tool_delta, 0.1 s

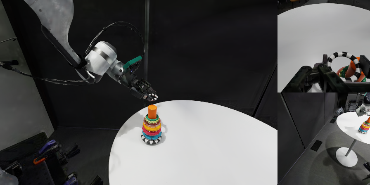R 60 319 557, 80 49 -34, -38 -2 -93, 59. Camera 542, -1 47 88, 100 1 0

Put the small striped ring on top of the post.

R510525506503499500490
